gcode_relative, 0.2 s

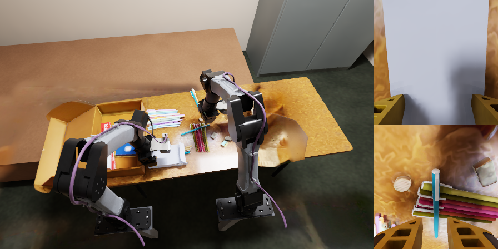R 383 -131 70, -6 16 -98, -96 -29 1, 19. L 245 105 42, -1 -31 -95, -100 1 1, 60. Camera -128 -14 854, 53 -3 -85, -10 -99 -2

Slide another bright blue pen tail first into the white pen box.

T1 G91 G1 X0.5 Y-1.2 Z-1.7 A0.0 B0.0 C0.0 S19.1
T2 G91 G1 X-0.2 Y-0.5 Z0.0 A0.0 B0.0 C0.0 S60.4
